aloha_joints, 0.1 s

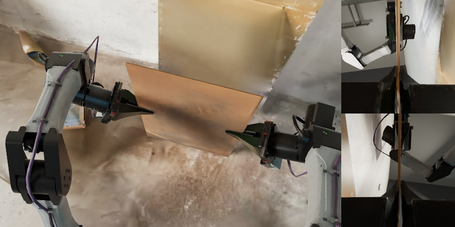R joints -1 102 83 -64 -71 90, 341 -64 251, 6 94 -32, -99 2 -12, 2. L joints 13 111 92 -91 68 -61, 341 135 245, 8 -93 -35, 99 4 13, 2. Camera 3 -18 1029, 40 12 -91, 28 -96 0
[0.223, 1.933, 1.608, -1.596, 1.190, -1.056, 0.03, -0.022, 1.781, 1.452, -1.124, -1.241, 1.563, 0.03]

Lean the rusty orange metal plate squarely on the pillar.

[0.210, 2.039, 1.737, -1.614, 1.166, -1.208, 0.00, -0.022, 1.954, 1.636, -1.359, -1.211, 1.565, 0.00]
